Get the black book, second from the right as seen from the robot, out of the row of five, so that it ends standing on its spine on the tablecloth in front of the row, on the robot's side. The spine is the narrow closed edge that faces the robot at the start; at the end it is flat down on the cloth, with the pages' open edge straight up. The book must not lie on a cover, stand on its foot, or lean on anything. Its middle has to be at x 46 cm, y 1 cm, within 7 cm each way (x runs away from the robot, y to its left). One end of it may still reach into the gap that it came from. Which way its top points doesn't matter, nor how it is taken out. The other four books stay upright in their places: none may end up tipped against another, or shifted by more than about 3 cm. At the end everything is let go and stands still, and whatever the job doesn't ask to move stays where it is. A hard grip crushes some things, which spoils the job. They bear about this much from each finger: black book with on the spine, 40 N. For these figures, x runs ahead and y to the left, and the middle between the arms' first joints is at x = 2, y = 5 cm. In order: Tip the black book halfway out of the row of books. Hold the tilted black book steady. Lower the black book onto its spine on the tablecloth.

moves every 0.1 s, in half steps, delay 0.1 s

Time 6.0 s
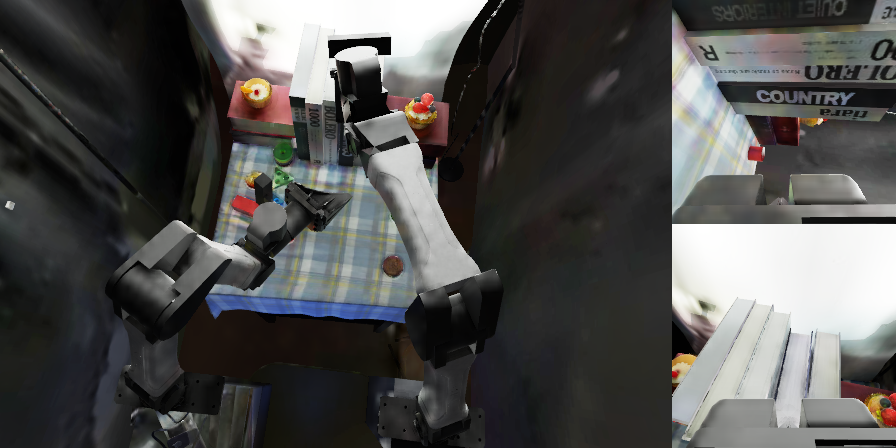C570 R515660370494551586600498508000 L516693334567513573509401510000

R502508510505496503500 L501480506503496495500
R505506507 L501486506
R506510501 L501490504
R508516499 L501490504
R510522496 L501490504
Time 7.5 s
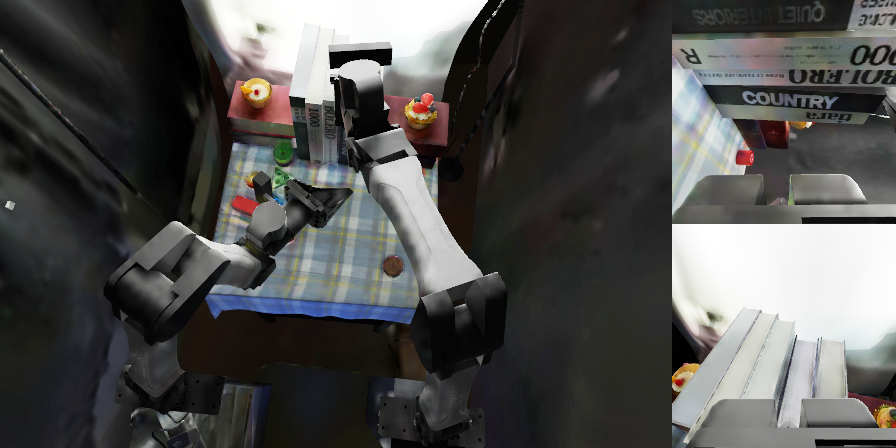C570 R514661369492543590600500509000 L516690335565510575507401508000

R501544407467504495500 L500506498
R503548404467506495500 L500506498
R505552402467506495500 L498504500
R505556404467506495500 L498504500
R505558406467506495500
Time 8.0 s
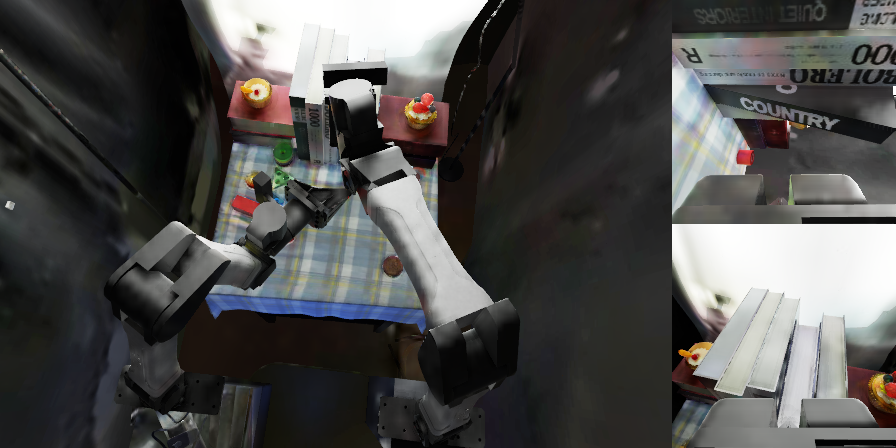C570 R512661357493549587600500508000 L516690335565511575507401508000

R506558410469508495500
R509560414469508495500
R509560418469508497500
R510558423471506496500
R511556429473506496500
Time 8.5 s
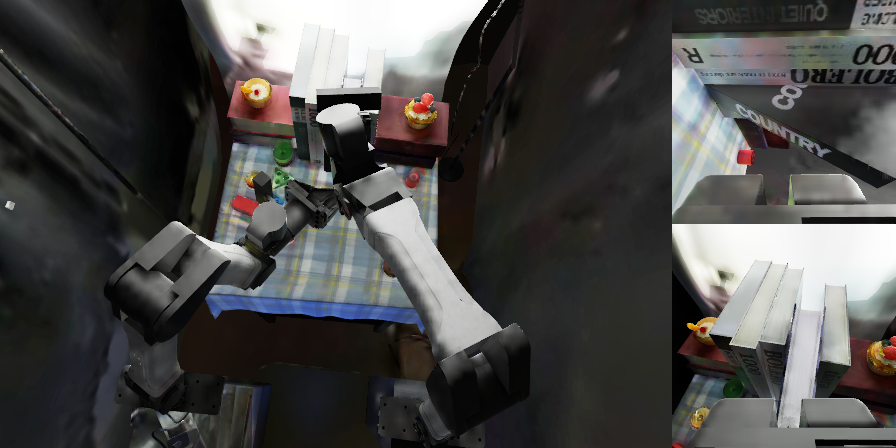C570 R510664346495555584600501506000 L516690335565511575507401508000

R512552433475506494500
R514542435477506494500
R514534437477506496500
R515520441481506495500
R516506449485508496500
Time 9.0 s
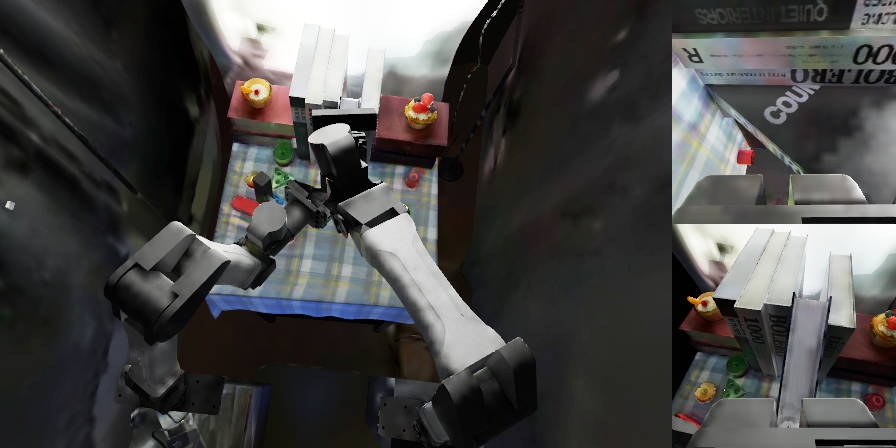C570 R509669337496561579600500506000 L516690335565511575507401508000

R513494455489506498500
R513486466494506501500
R511480478488508502500
R510480486482512503500
R507478493476516504531
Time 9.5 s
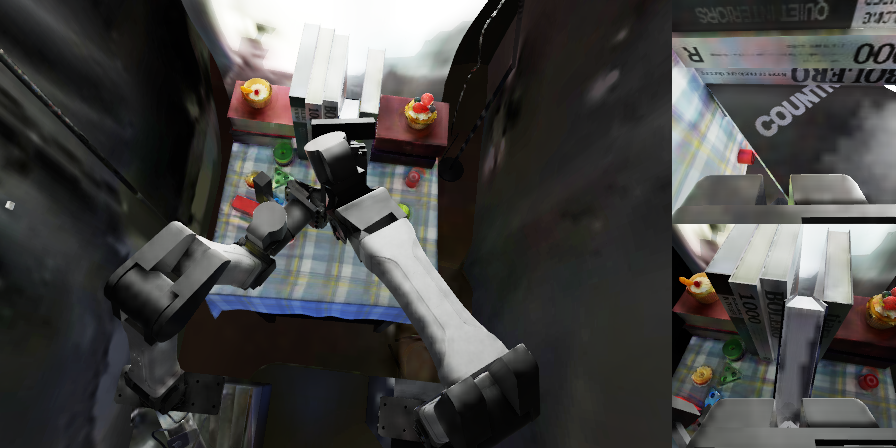C570 R510670332498566575600498504000 L516690335566511575507401508000

R506482499472518504531
R507496491468518501540
R512506484464518500536
R515508481462518500525
R517506479462518502506
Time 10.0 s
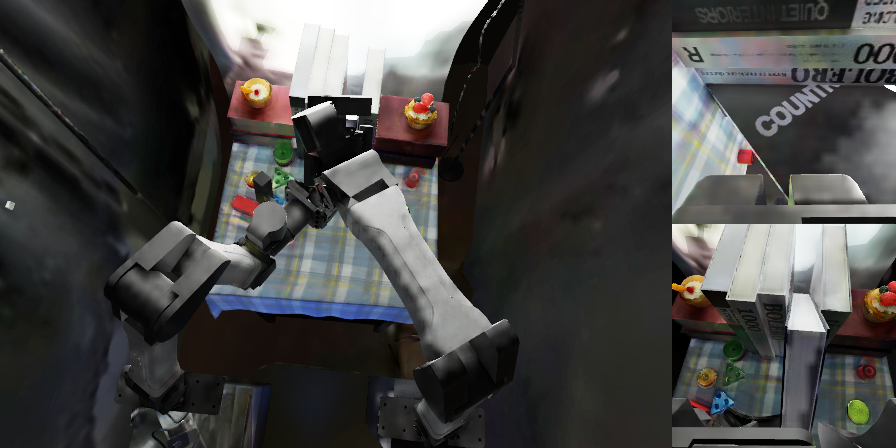C570 R508666335503575566600499496061 L516690335566511575507401508000

R515504477470514503500
R514506473478508501500
R512506474484506502500
R507500483488504502500
R504498489492504503500
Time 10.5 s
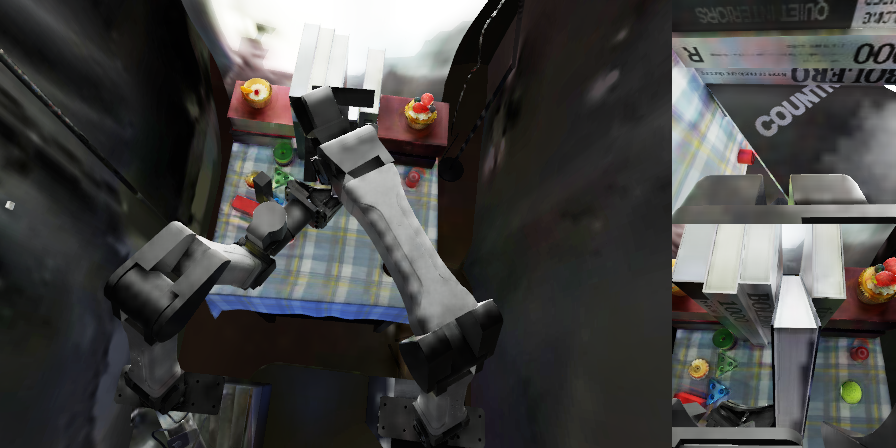C570 R510667333507582557600498491063 L516690335566511575507401508000

R503496493495504505500
R503498495497504505500
R504498497
R500496500
R498496500
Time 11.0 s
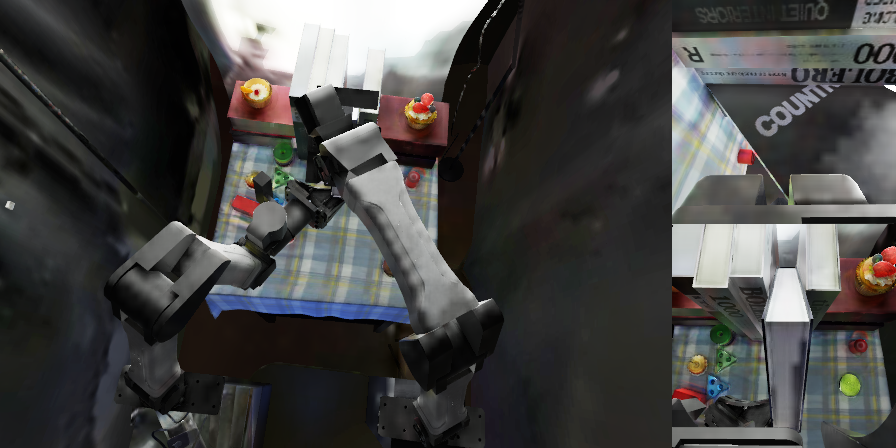C570 R510667332507584554599499489063 L516690335566511575507401508000

hold
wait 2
R500514514
R502526524
R502528528
R503532532
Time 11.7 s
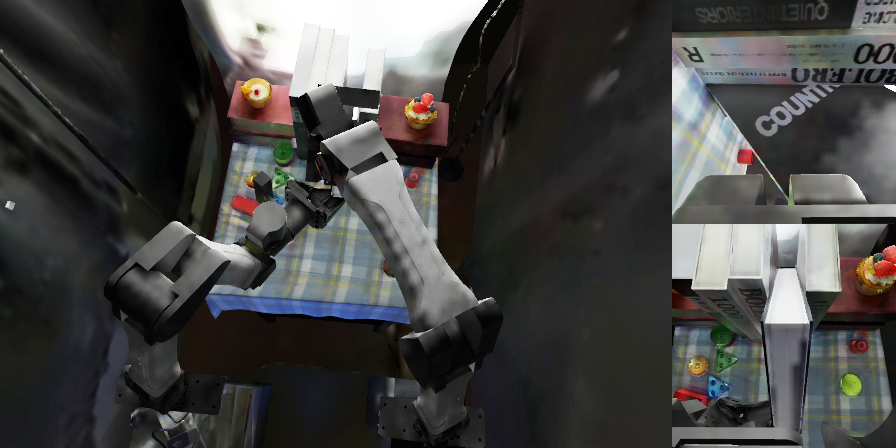C570 R510668333507584553599500488063 L516690335566511575507401508000

R501528530
R500524526
R500524524
R499522520
R501522520
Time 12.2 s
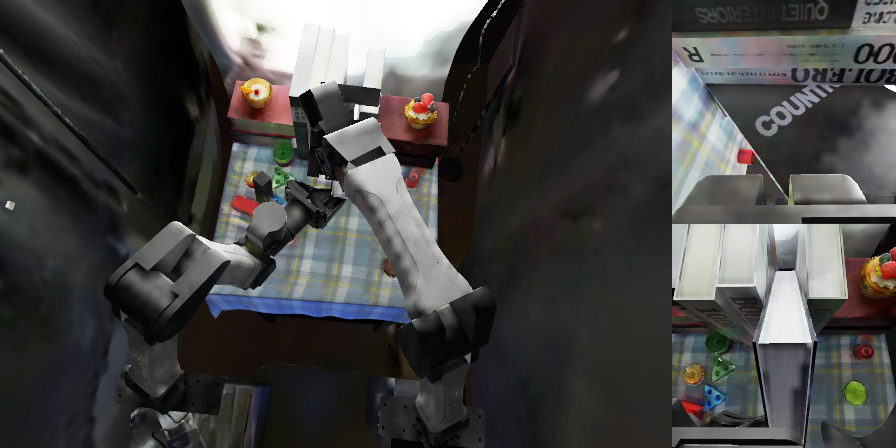C570 R511672337507584554599500487063 L516690335566511575507401508000

R501524518
R501524518
R502522516500496498500
R502520514
R502516512500496498493
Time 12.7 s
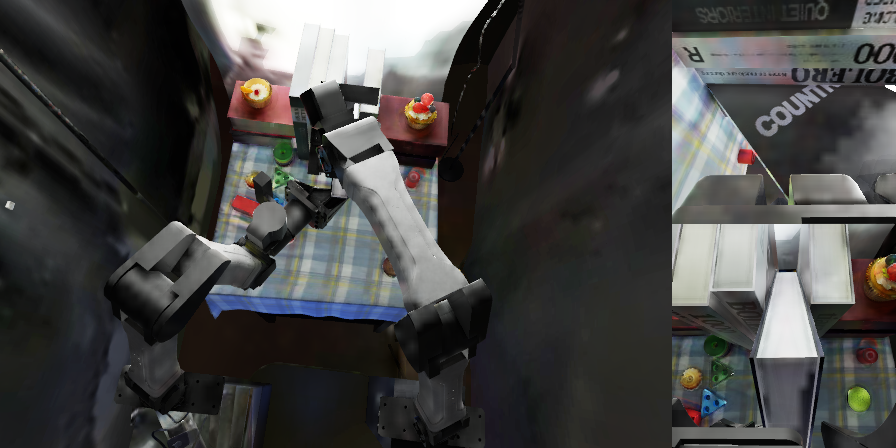C570 R511674339507584553599500488063 L516690335566511575507401508000

R502512510500496498493
R499508508500496498487
R499506508502498498487
R501502508502498500487
R501500508502498500487
